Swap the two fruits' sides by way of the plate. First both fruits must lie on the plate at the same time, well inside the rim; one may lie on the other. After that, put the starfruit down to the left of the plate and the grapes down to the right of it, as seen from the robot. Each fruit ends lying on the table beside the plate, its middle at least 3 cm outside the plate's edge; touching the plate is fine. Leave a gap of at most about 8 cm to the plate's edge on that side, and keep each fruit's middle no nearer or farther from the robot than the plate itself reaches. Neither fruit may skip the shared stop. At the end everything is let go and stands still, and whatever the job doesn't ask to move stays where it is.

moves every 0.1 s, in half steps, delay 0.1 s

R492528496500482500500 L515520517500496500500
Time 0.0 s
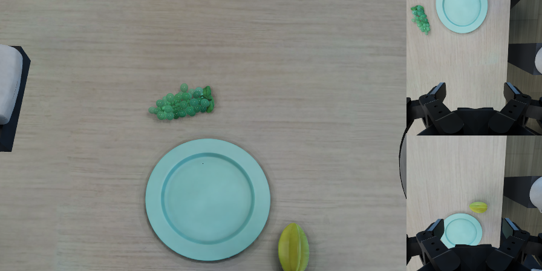C567 R560632293500600498496498400085e557546177 L438631300502600500494500400085e431545185

R482556493500466500500 L528538537500492500500
R473582489498462500500 L551568563500492500500
R476582491496462502500 L560580577500492500500
R478578493494462502500 L564582581500490500500
R478578493492462502500 L562580579500490500500
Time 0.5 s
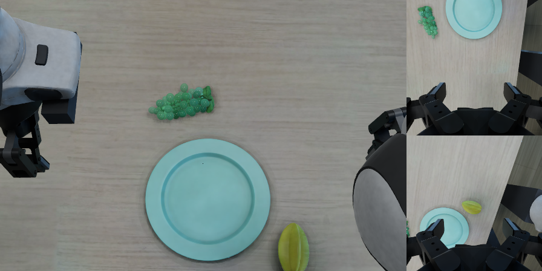C567 R553652289500600493533494406085e560543185 L451650317501600500502500400085e434540209

R476580491488462501500 L562578579500492500500
R474580491486462501500 L562580579500492500500
R476580493486462503500 L562582581500490502500
R476580493488462505500 L560580581500490502500
R478580493490462504500 L560578579500492500500
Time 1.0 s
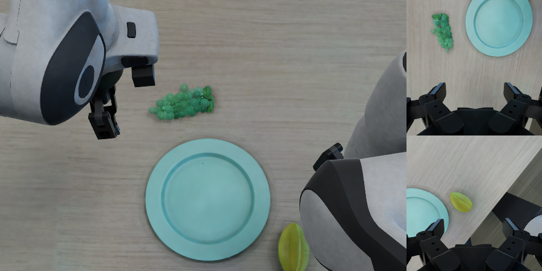C567 R547673286503598482565484426085e560539205 L468671336501600500511500401085e440543242

R476580491492462504500 L560578581500492500500
R476580493494462506500 L558582579500490502500
R478580493496462506500 L560586577500490502500
R482582495498462508500 L554594571500492502500
R482584495498462508500 L545598568500492502500
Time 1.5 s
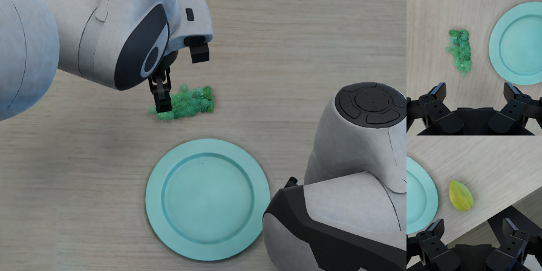C567 R541692284505598479586485452085e555539226 L482691353501600500518500402085e446556267

R486582497500462508500 L533588550500490502500
R486578499502462508500 L522574535500490500500
R492556500504464508500 L507548516500492500500
R496538502502464508500 L500534508500492502500
R500514504502478506500 L500514502
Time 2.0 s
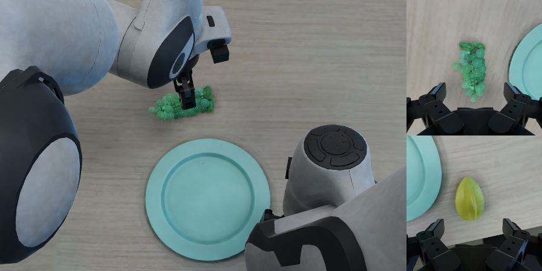C567 R539709283505598482599492485085e549545245 L487709361500600500526500403085e451570280

R502504502 L504504502
hold
L496500502
hold
hold
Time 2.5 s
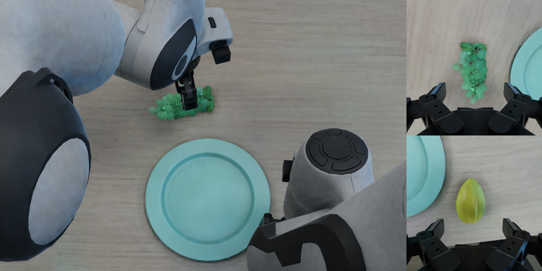C567 R539709283505598483599493488085e548547249 L487709361500600500527500404085e452572281

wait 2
R498522502504500502500 L490526499500496500500
R498544504508500502500 L482552497500492498500
R498560502510500503500 L484572497502492498494
R500558504512500503500 L492568498502492498494
R498548506512498503500 L502550502
R500546502510498501500 L504542504
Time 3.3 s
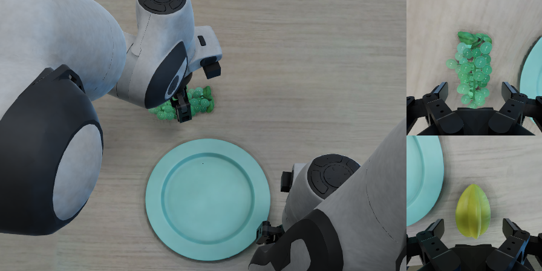C567 R539722283502600492599497488085e545555261 L484725360500600500532500405079e453579286

R500536502510498501500 L502530504
R500524506510500501500 L500522502
R500508502506500502460 L500506502500500500460
R500502500500500500460 L502500502500500500460
R500498500500500500460 L502498500500500500460
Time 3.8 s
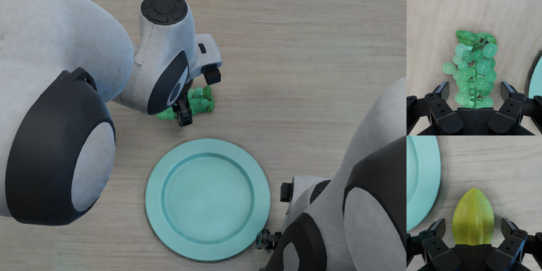C567 R539726284501600498599499488071e543561268 L484728361500600500532500405066e454583287

R500498502500500500460 L502500500500500500460
R500500500500500500460 L500500498500500500460
R500502500500500500460 L500500500500500500460
R500502500500500500460 L500500498500500500460
R500502500500500500460 L500500498500500500460
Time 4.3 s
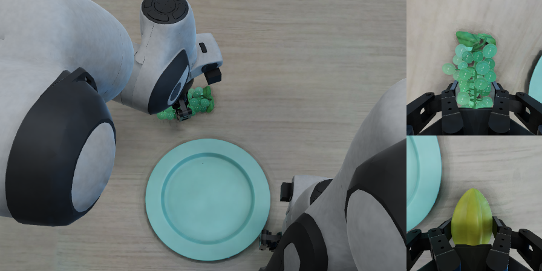C567 R539726284501600498599499488052e544559265 L484728361500600500532500405044e453581287

R500486500494500498460 L500484498500500500460
R500470500490500497490 L500468498
R494448504490500497490 L500452498
R486440507494500498490 L500450498
R470452504498524496490 L494454496500514500490
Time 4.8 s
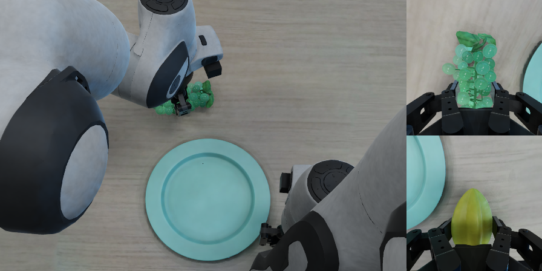C567 R537716285502600492599497484052e544553257 L484719361500600500530500405044e451576284

R458462510502550496490 L488456497500528500490
R443480515506554498490 L472462497500532498490
R443490517508554500490 L462470498500532498490
R445500519508556500490 L462486498500532500490
R441502519508556500490 L472494497500532500490
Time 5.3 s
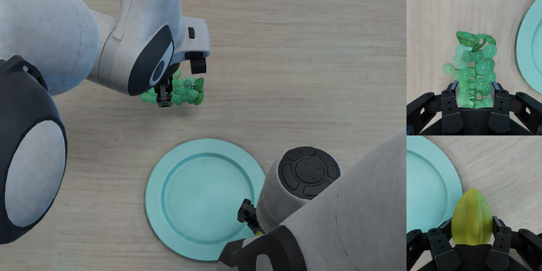C567 R525711288500600497581498442052e540549249 L476712361500600501504501400044e447571282

R439504521506554500490 L492498498500518498490
R441502519504556500490
R443502519502556500490
R441502521500556500490 L504498498
R441506521500556500490
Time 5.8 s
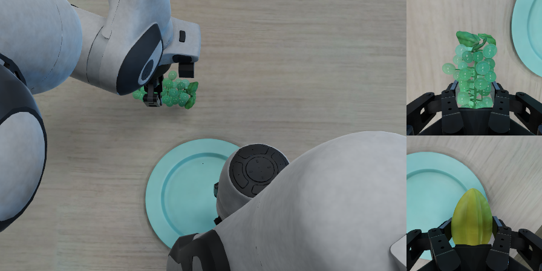C567 R508711294499600500535501406052e528552248 L475711361501600500496500400044e444570282

R443508521498556498490
R451524517498554498490
R453534514500554498490
R471548511500532500490
R480552507500506500490
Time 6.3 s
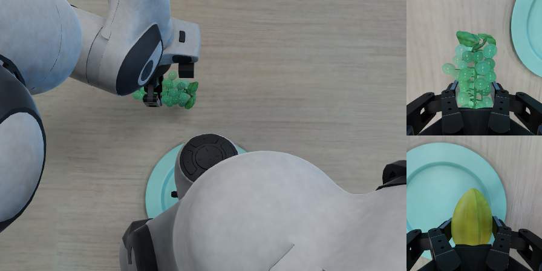C567 R497719297500600500496500400052e519558249 L475711361501600500496501400044e444570281

R492538506
R498526506
R496508500
R496502500
hold
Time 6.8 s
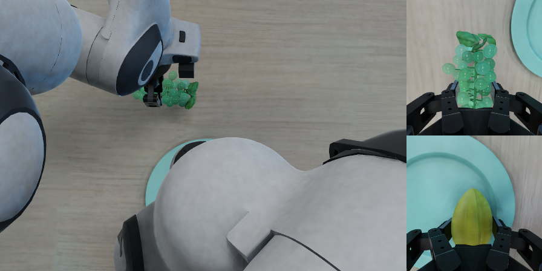C567 R497724298500600499496499400052e516563253 L475711361501600500496501400044e444570281

hold
R500500500500500500528
R500500500500500500528
R500500500500500500528
R500500500500500500520
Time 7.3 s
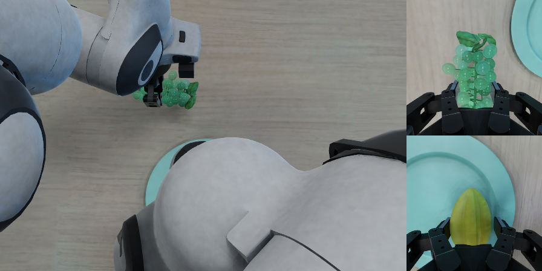C567 R497724298500600499496499400069e516562252 L475711361501600500496501400044e444570281

R500478500500500500511
R500456500
R518426503 L513500475
R536416504 L528500451
R581444516 L542500422
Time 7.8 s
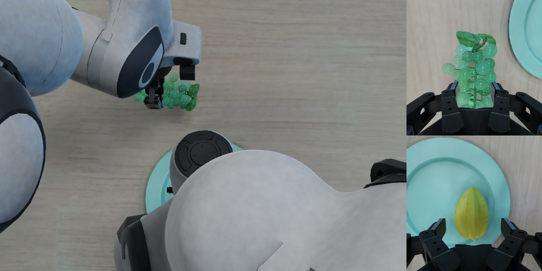C567 R500711299500600500496500400080e522556248 L478712356501600500496500400044e446568280

R603474523 L546498416
R622502530 L544498412
R614500532 L544498414
R606498529 L544500414
R605498527 L544504416
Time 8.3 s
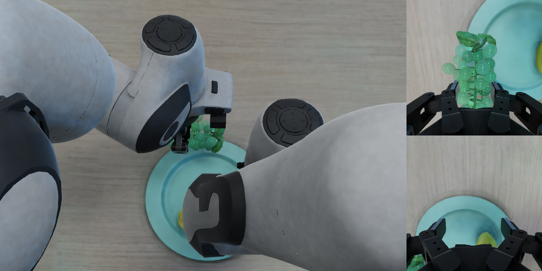C567 R532708307500600499496499400080e535550250 L492712331501600500496500400044e453563273

R593500523502500500505 L536530428500498502490
R577500520502500500505 L529552442
R547500512 L515564473
R530502508 L504558494
R512502505 L496536508
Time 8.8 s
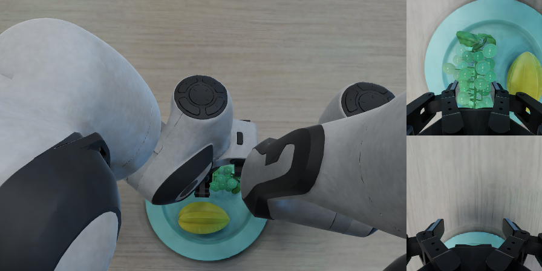C567 R547708311500600501496501400085e542550253 L497723320501600499497499400044e460565272

L498522506
L502508502
hold
hold
hold
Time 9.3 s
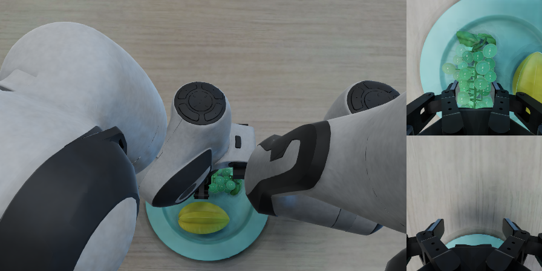C567 R548708311500600500496500400085e543550253 L497726320501600500497500400044e461568274

hold
hold
L500502502500500502524
L500500502500500502524
L500500500500500500524
L500498498500500500517
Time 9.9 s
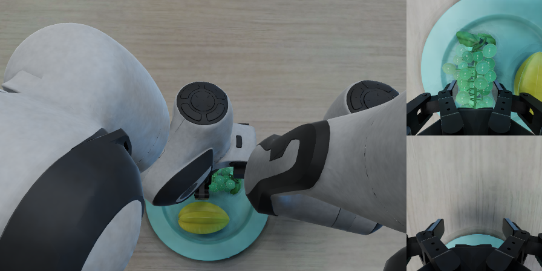C567 R548708311500600500496500400085e543550253 L497726321500600500497500400059e461567274

L498478498500500500509
L500458500
L500430494
L499418486
L497436444498502500505
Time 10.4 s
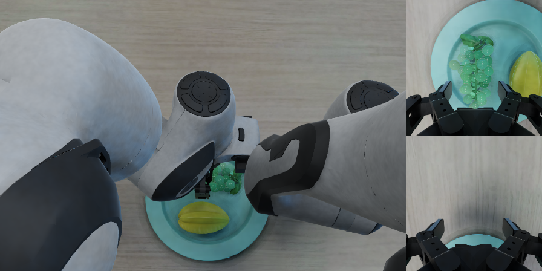C567 R548708311500600500496500400085e542550253 L497714320500600501497501400068e459561268

L495460408498502500505
L497490398498500500509
L500498416500498498506
L499502450500500500505
L496502464
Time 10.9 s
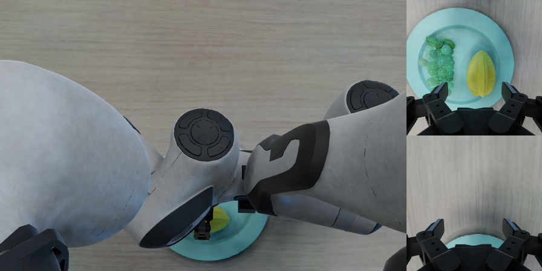C567 R548708311500600500496500400085e542550253 L497709300500600500496500400079e457552257

L497500486
L498498496
hold
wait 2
L498516504500500500495
L498532508500500500495
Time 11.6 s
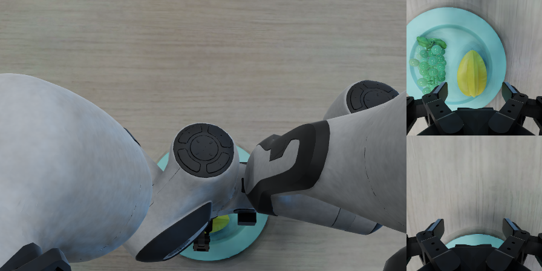C567 R548708311500600500496500400085e542550253 L497710298499600500496500400078e459553257

L500548508500500500494
L502548506
L502542502502502498500
L500542502
L498534502
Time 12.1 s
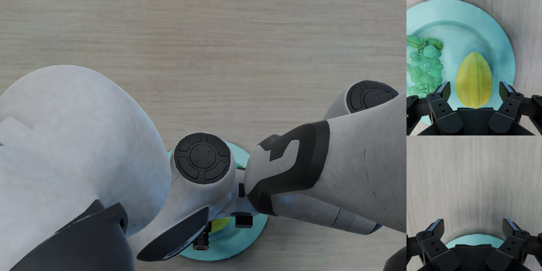C567 R548708311500600500496500400085e542550253 L496721299500600500495500400072e464559264

L502524502
L504506504500500500460
L500500500500500500460
L498500500500500500460
L498500500500500500460
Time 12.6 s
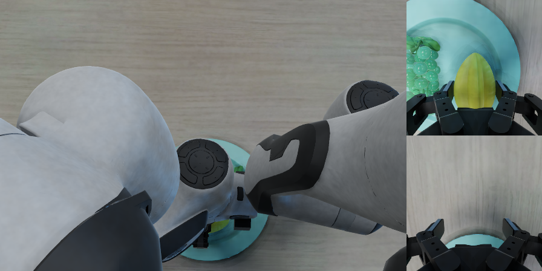C567 R548708311500600500496500400085e542550253 L497724299500600500495500400055e466562266

L498500498500500500460
L500500500500500500460
L500500500500500500460
L500500500500500500460
L500484500
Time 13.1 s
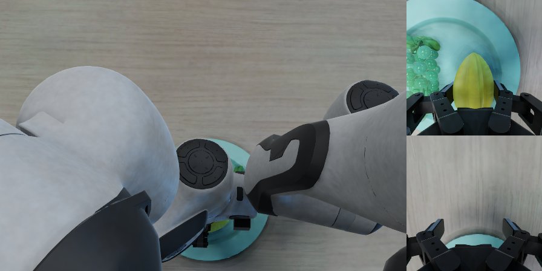C567 R548708311500600500496500400085e542550253 L497724299500600500495500400052e465561265

L500468500
R470500506 L484440501
R470500506e492502500 L482458499e465466478
R480500503e500500502 L486484499e482486493
R508502498e516498503 L502510496e504506508
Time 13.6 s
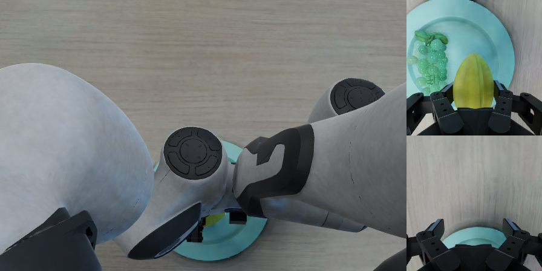C567 R543708312500600500496500400085e540551253 L494716300500600501494501400052e457554260

R482500507500502500500 L492476500
R431500514 L443460513
R397500517 L397460517
R403504517 L379492518
R419504520500502500500 L393504517
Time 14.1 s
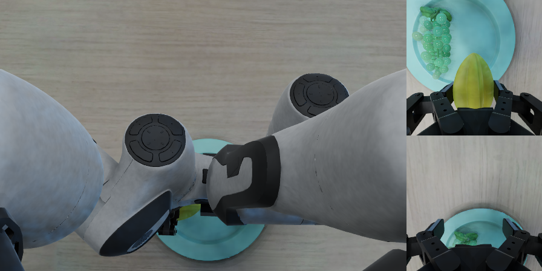C567 R526709315500600500495500400085e535553253 L477710303500600500495500400052e449551258

R419502522 L399504519
R413502518498502500500 L391502520
R417504516 L411530515
R427502518 L434558511
R451502515500502500500 L476572507
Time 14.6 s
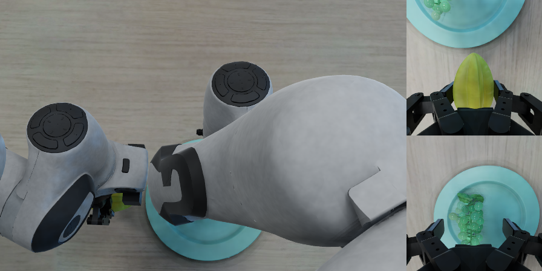C567 R503709320500600500494500400085e526556254 L452718307500600500495500400052e440554265

R468500508 L494562506
R490500503 L502532506
L502520502
L498510502
L498506500
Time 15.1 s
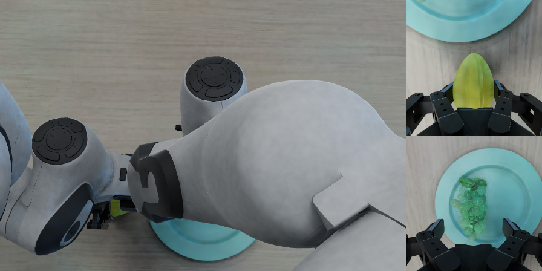C567 R501709321500600500493500400085e524558254 L452725308500600500495500400052e442561274

hold
hold
hold
R490522501 L500500500500500500530
R482542501500498498500 L500500500500500500530
R480560503502498500495 L500500500500500500530
